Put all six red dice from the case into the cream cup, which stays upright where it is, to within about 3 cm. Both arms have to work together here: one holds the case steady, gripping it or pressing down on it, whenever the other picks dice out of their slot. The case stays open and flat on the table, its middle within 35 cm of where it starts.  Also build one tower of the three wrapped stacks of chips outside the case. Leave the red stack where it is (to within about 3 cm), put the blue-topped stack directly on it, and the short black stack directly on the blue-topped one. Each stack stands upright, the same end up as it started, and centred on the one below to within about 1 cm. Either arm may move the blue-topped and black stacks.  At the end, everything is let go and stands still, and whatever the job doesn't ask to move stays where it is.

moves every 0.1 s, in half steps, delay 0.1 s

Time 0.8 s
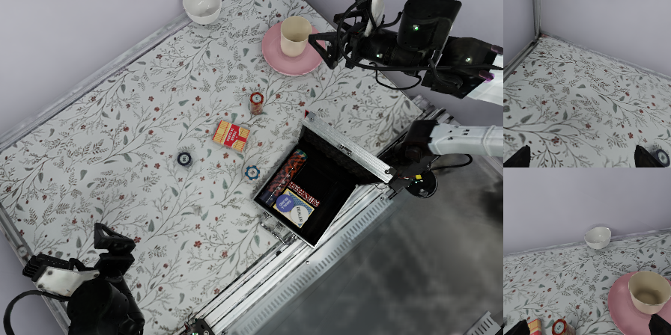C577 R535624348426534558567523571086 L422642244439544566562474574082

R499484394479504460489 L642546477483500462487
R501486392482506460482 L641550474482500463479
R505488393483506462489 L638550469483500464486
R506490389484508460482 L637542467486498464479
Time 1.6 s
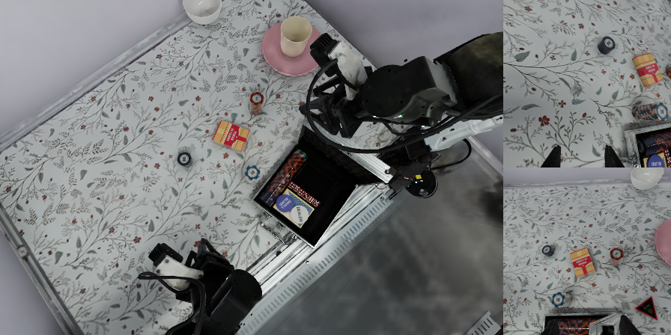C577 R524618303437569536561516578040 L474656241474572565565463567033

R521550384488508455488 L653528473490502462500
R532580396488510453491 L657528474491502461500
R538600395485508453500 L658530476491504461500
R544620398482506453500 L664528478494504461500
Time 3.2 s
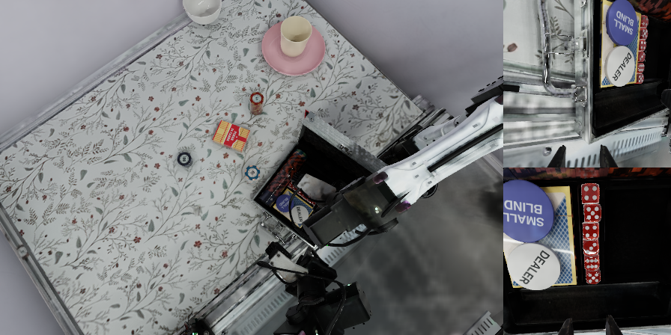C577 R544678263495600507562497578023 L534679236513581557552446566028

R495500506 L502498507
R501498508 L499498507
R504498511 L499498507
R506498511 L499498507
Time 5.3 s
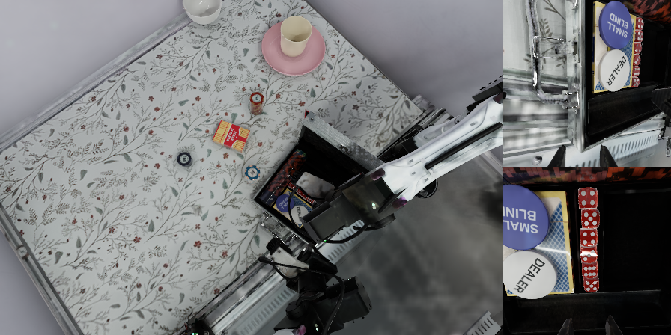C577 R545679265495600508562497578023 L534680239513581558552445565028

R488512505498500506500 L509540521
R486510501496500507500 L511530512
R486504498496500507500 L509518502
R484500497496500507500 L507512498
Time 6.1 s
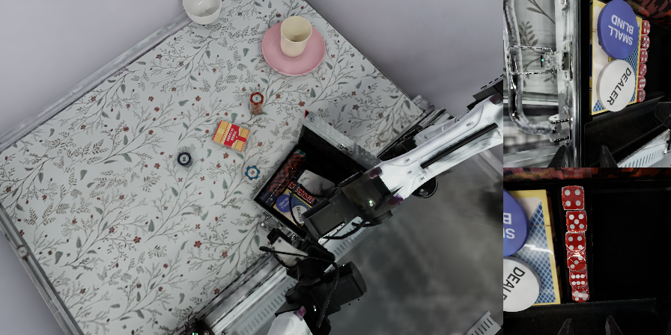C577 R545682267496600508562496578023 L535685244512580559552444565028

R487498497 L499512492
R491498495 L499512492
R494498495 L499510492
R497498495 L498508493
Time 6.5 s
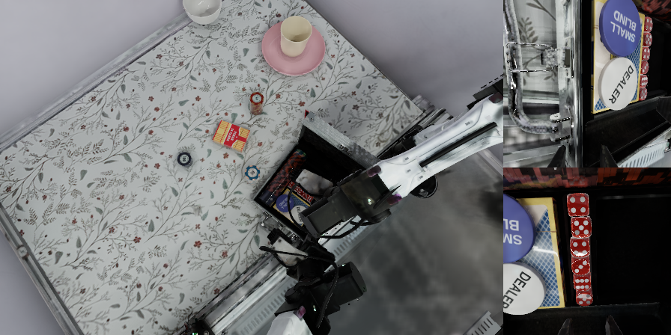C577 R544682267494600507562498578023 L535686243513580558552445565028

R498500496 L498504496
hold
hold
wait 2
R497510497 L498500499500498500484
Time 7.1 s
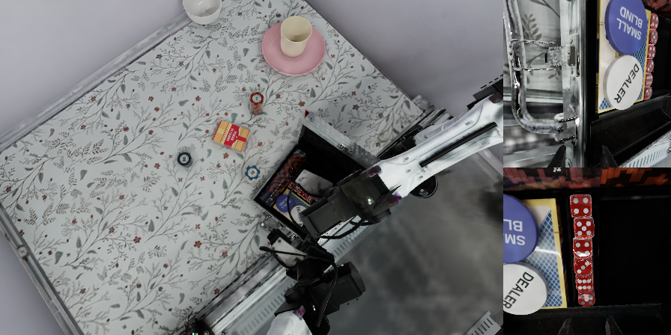C577 R544682267494600507562498578023 L535687243513581557552445565028

R493520499 L498500499500498500484
R494526500 L498502499500498500477
R499532502 L502498504501498498486
R505538504 L502502504501498498490
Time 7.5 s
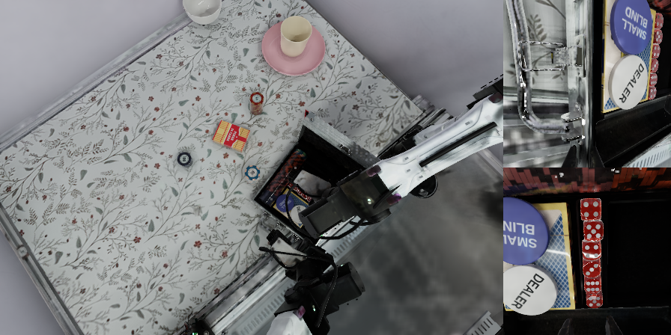C577 R542682266491599506562501578023 L535687243513581557553446566011

R509542505502500494500 L502504504501498498490
R509542505502500494500 L502506504501498498490
R509542505502500494500 L502508504
R507534504502500494500 L502508504
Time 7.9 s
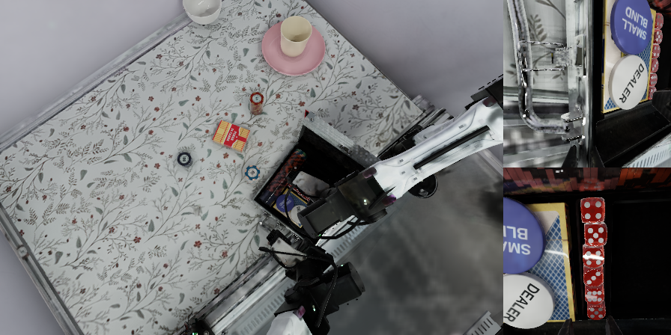C577 R542685266491599505562501578023 L535687243513581557553446566011

R507528504502500494500 L502508504
R509522505502500494500 L502508504
R510520506502500494500 L502508504
R512520508504500493500 L502508504
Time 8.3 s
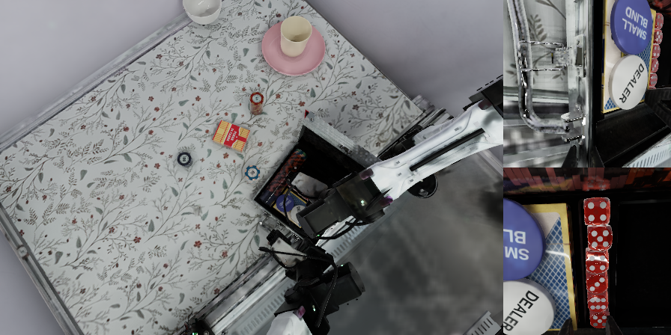C577 R541687266491599505562502578023 L535687243513581557553446566011

R512520508504500493500 L502508504
R512520508504500493500 L502508504
R512518508504500493500 L502508504
R512518508504500493500 L502508504
R512518508504500493500 L502508504
R512518508504500493500 L502508504
R512518508504500493500 L502508504
R512518508504500493500 L502508504
R507488504504500493500 L502508504
R500456500504502493500 L502508504
R500438500502502494500 L502508504
R497422497 L502508504
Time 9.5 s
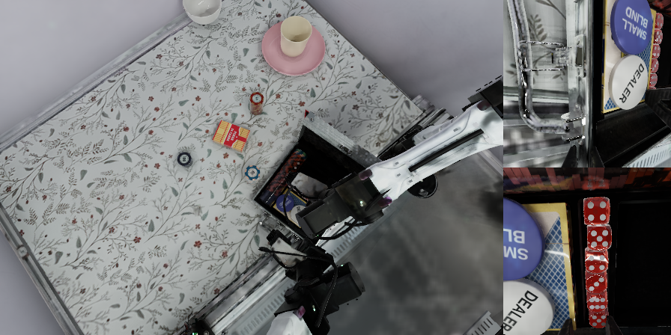C577 R541686266492600506562500579023 L535687243513581557553446566011

R502436494 L502508504
R512452492 L502508504
R512462492 L502508504
R506462490 L502508504
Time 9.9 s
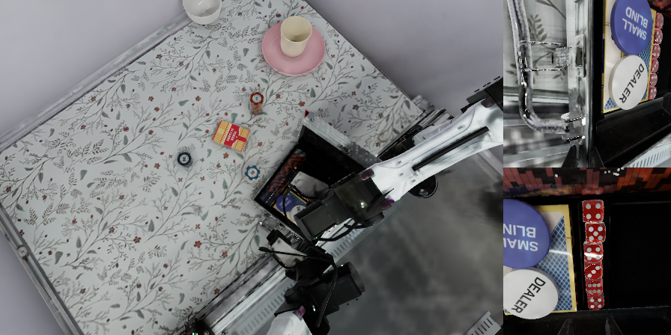C577 R542682266495600508562496579023 L535687243513581557553446566011

R501462490498502506500 L502508504
R501462490496502507500 L502508504
R499472492496502507500 L502508504
R497482495496502507500 L502508504
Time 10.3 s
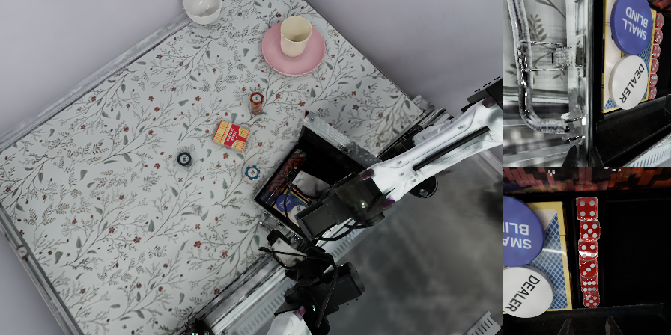C577 R543682266496600508562496579023 L535687243513581557553446566011

R497490497496502507500 L502508504
R497498500496502505500 L502508504
R500502503 L502508504
R499502502 L502508504
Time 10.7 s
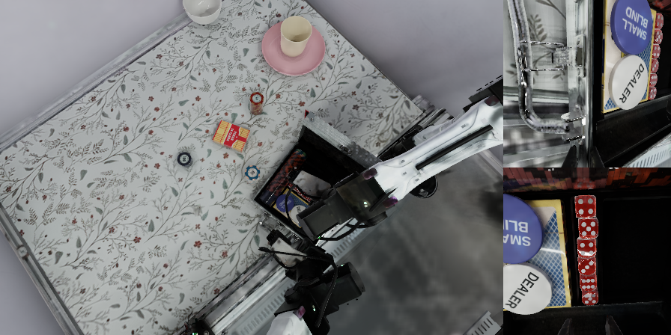C577 R543682266496600508562496578023 L535687243513581557553446566011

R497498497496500505500 L502508504
R495496496498500506500 L502508504
R495492496498500506500 L502508504
R495492496496500505500 L502508504
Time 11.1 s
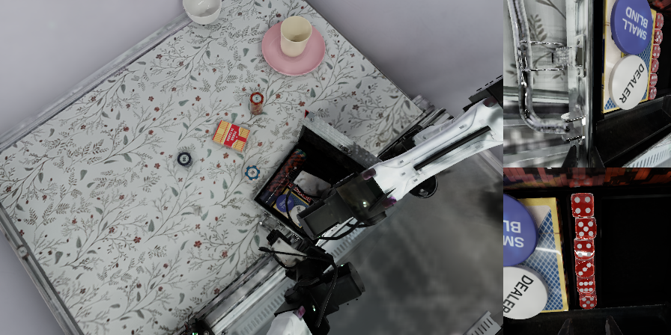C577 R543683267496600508562496578023 L535687243513581557553446566011

R497492497 L502508504
R497492497 L502508504
R498492499 L502508504
R498492499 L502508504
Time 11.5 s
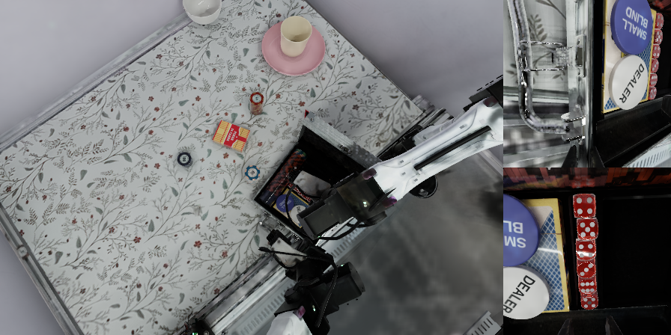C577 R543683266495600508562497578023 L535687243513581557553446566011

R498494499 L502508504
L502508504
L502508504
L502508504
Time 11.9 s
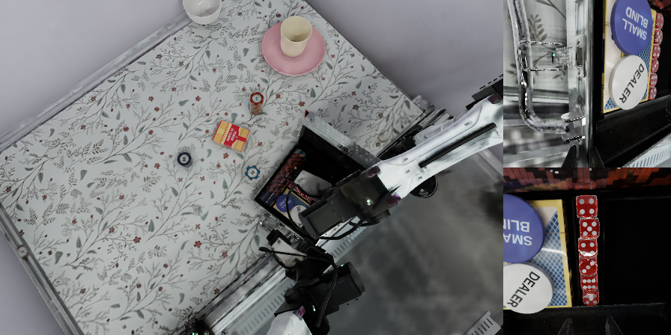C577 R543682266493600507562499579023 L535687243513581557553446566011

L502508504
R500512503 L502508504
R499522504 L502508504
R500528506 L502508504
R499528504 L502508504
R496528502 L502508504
R496528502 L502508504
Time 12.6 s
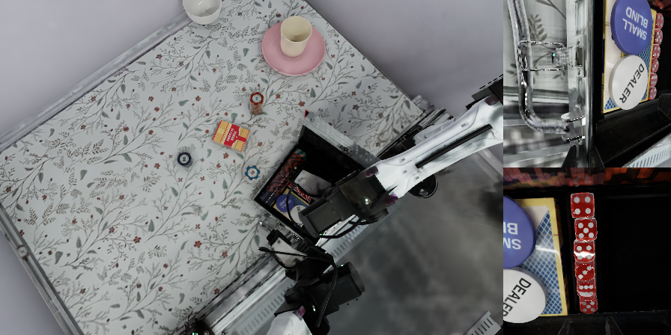C577 R543684267493600506562499578023 L535687243513581557553446566011

R499532502 L502508504
R500536503 L502508504
R500530503 L502508504
R499522502 L502508504
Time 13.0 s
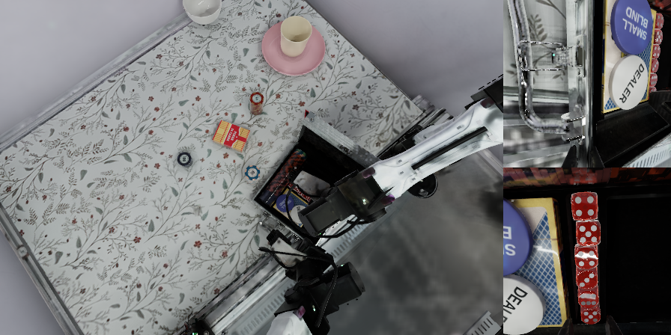C577 R543687267492600506562500578023 L535687243513581557553446566011

R499516502 L502508504
R500514503 L502508504
R500514503 L502508504
R500514503 L502508504
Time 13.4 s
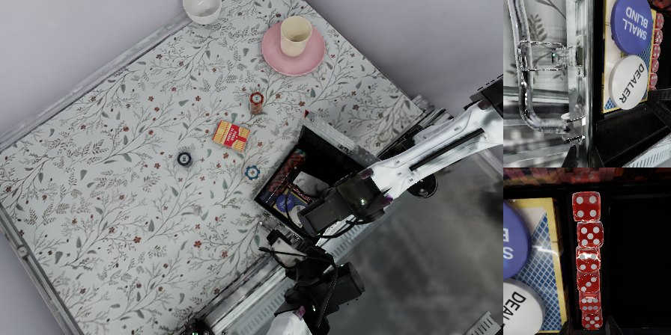C577 R543688266492600506562500578023 L535687243513581557553446566011

R500512503 L502508504
R500506503 L502508504
R502506501 L502508504
R502506501 L502508504
R502506501 L502508504
R500506503 L502508504
R500506503 L502508504
R502506501 L502508504
R502506501 L502508504
R502506501 L502508504
R500506503 L502508504
R502506501501500498492 L502508504
R500504500501500498492 L502508504
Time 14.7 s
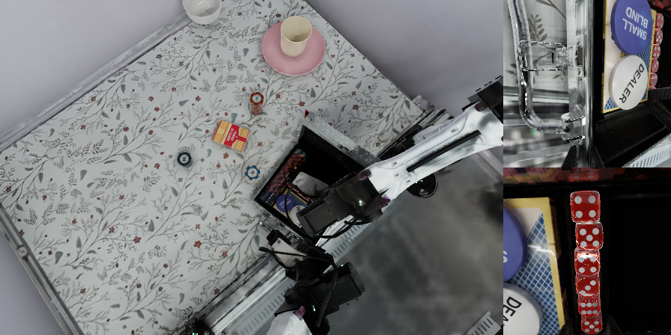C577 R543688267493600506562500578022 L535687243513581557553446566011

R500504500501500498489 L502508504
R500504500501500498494 L502508504
R500504500501500498495 L502508504
R500504500 L502508504
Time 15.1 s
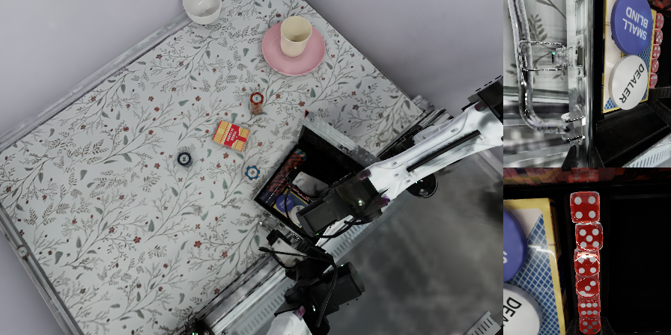C577 R543688267493600506562500578014 L535687243513581557553446566011

R500504500 L502508504
R500504500501500498505 L502508504
R500504500 L502508504
L502508504
L502508504
R500504500 L502508504
R500504500 L502508504
L502508504
R500504500 L502508504
R500504500 L502508504
R500504500 L502508504
L502508504
L502508504
R500504500 L502508504
R500496500 L502508504
R500488500 L502508504
R500470500 L502508504
R500452500 L502508504
R489424498 L502508504
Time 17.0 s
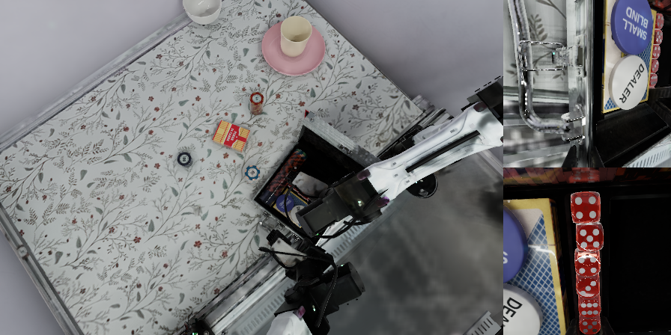C577 R543688267494600506562499578014 L535687243513581557552446566011

R481400497502498501500 L502508504
R459392499503498503500 L502508504
R445392503506498502500 L502508504
R418408519511496499500 L502508504
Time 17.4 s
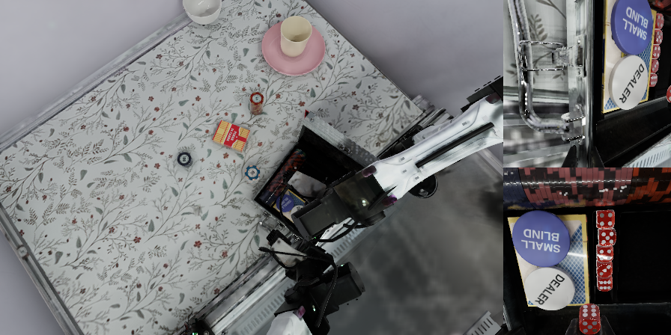C577 R535674264491599505562502578014 L535687243513581557552446566011

R399422534517496496500 L502508504
R392430557518492497500 L502508504
R395430576517490499500 L502508504
R411424603514488502500 L502508504
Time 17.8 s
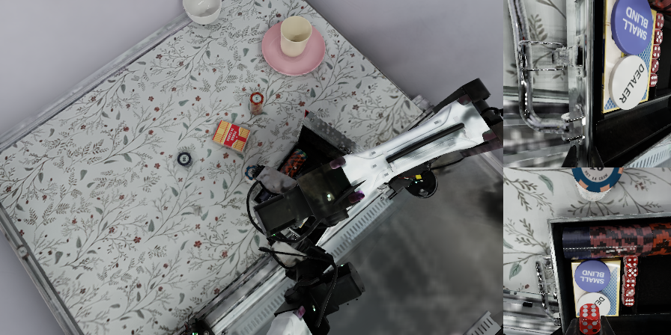C577 R518667267491599508563500578014 L535687243513581557552446566011

R420416624513486503500 L502508504
R434422641513486503500 L502508504
R440428649513484500500 L502508504
R467444651513484498500 L502508504
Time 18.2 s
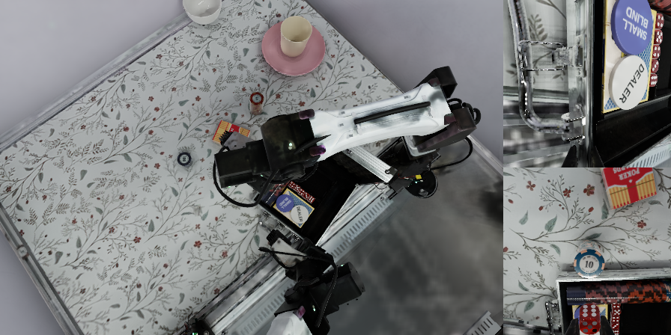C577 R501656288487599510561500579014 L535687243513581557552446566011

R485454649510484495500 L502508504
R521460653509486492500 L502508504
R537456656508486494500 L502508504
R554458658507488495500 L502508504
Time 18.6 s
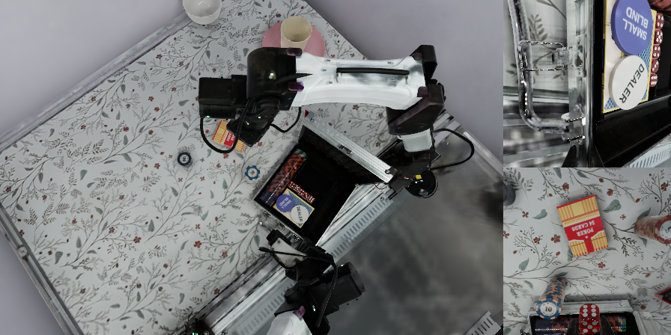C577 R498654313491599513560495580014 L535687243513581557552446566011

R564456656506488500500 L502508504
R576454650504488501500 L502508504
R579448645505488504500 L502508504
R574444641506488511500 L502508504
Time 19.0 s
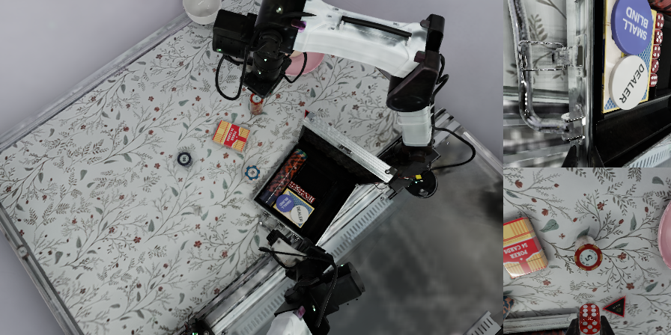C577 R507655337497599513560491579014 L535687243513581557552446566011

R574450638506488511500 L502508504
R575460636508488512500 L502508504
R573462639508488512500 L502508504
R569470634511488512500 L502508504
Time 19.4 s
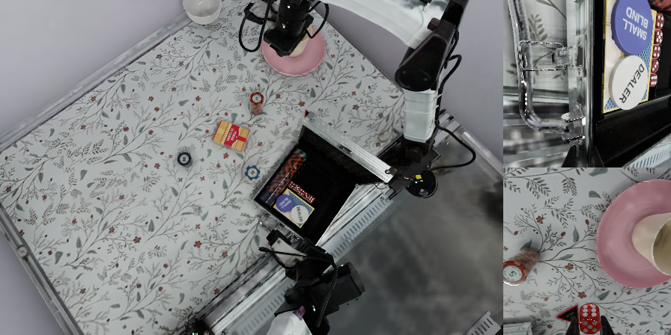C577 R520653361497599513561491579014 L535687243513581557552446566011

R563474632512488513500 L502508504
R542490608512486513500 L502508504
R523508586511486512500 L502508504
R501530557508486509500 L502508504
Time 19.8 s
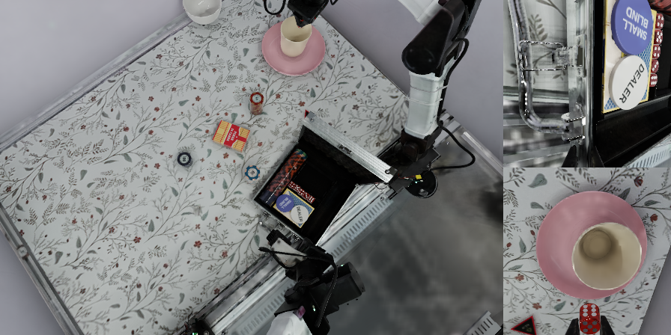C577 R533653381495599516561491579014 L535687243513581557552446566011

R491548537505488507500 L502508504
R483546520505492507500 L502508504
R480536517506494508500 L502508504
R481512513508496509500 L502508504
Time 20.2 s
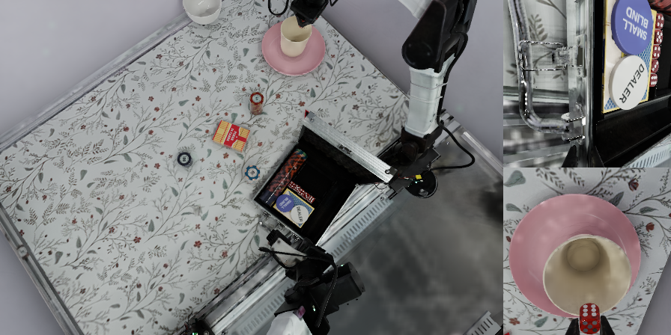C577 R534663386494599515558491581014 L535687243513581557552446566011

R482494511508496509500 L502508504
R485486508506498508500 L502508504
R489484504505498507500 L502508504
R490486502505498507500 L502508504
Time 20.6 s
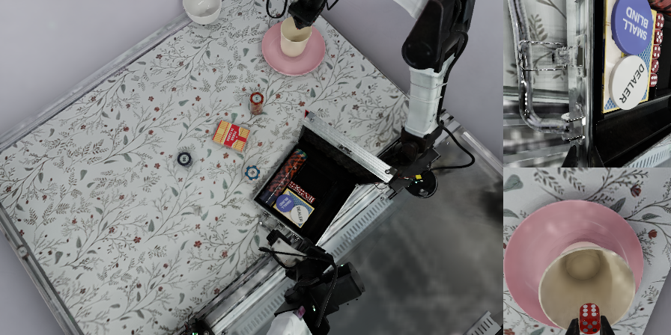C577 R533665388493598517557490581014 L535687243513581557552446566011

R490486502505498507500 L502508504
R492486501503498505500 L502508504
R496486499 L502508504
R497486497 L502508504
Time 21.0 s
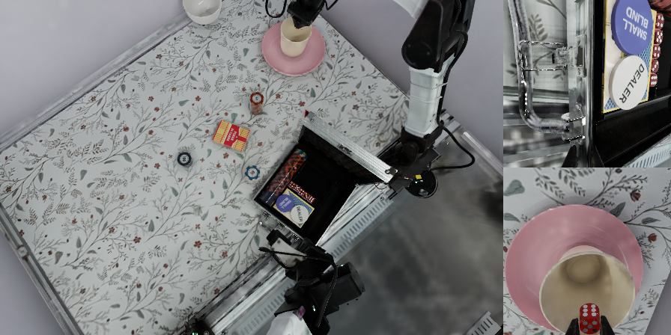C577 R532665388491598517557490582014 L535687243513581557552446566011

R497486497 L502508504
R498486499 L502508504
R500486500 L502508504
R500486500 L502508504
R500486500 L502508504
R500488500 L502508504
R500490500 L502508504
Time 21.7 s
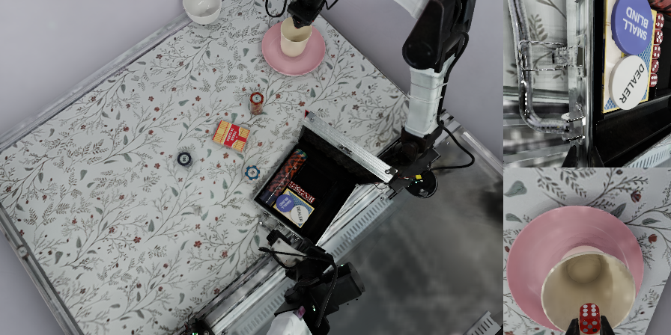C577 R532664388491598518557491582014 L535687243513581557552446566011

R500494500 L502508504
L502508504
L502508504
L502508504
R496516507 L502508504
R491532513 L502508504
R488554516 L502508504
R486578519 L502508504
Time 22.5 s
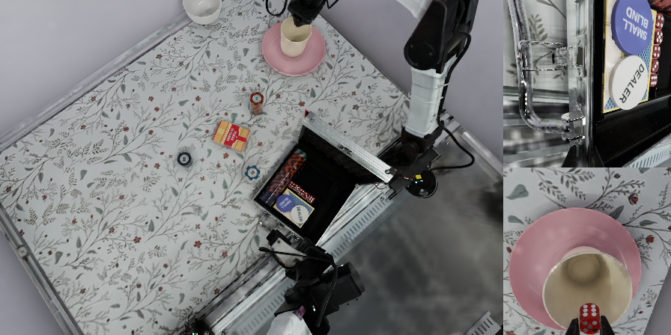C577 R532663389490598519557490582014 L535687243513581557552446566011

R487598518 L502508504
R490610518495500496500 L502508504
R491602516 L502508504
R493588515 L502508504
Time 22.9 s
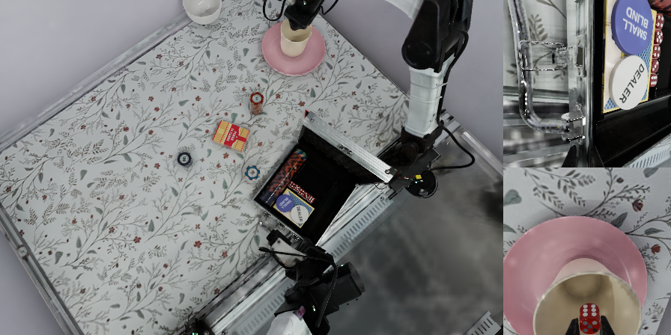C577 R530670390489597520557490582014 L535687243513581557552446566011

R495568512 L502508504
R498554509 L502508504
R502548504495500496514 L502508504
R506550500494500495509 L502508504
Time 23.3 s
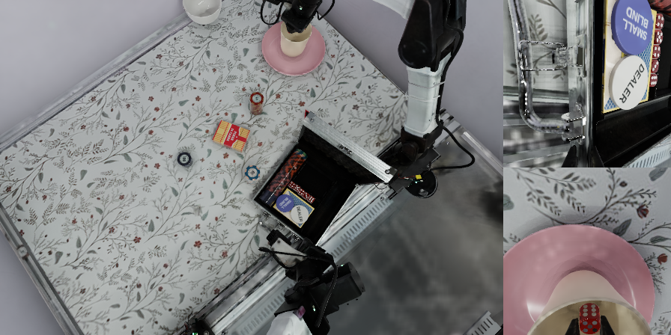C577 R529674392487597521557489582015 L535687243513581557552446566011

R507550498492500493506 L502508504
R508546497492502493500 L502508504
R506530500495502496500 L502508504
R504510501 L502508504
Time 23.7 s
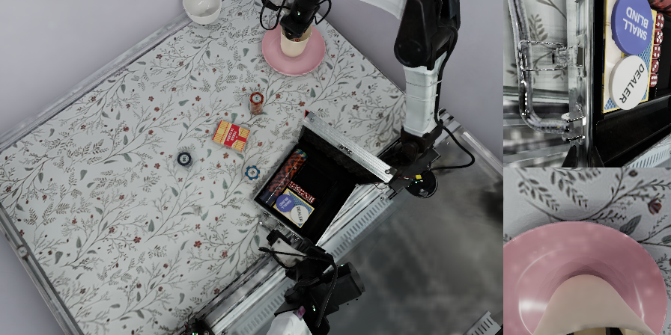C577 R529680392490598519556490582023 L535687243513581557552446566011

R502496504 L502508504
R500470503 L502508504
R501448498 L502508504
R499412492 L502508504
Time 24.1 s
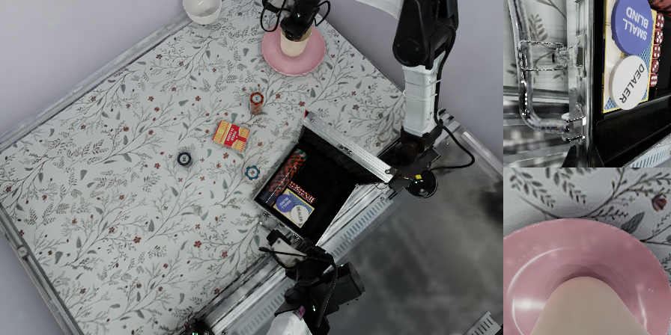C577 R530681392490598518557490582023 L535687243513581557552446566011

R499376489 L502508504
R495360472 L502508504
R497360452 L502508504
R491386421493500496500 L502508504
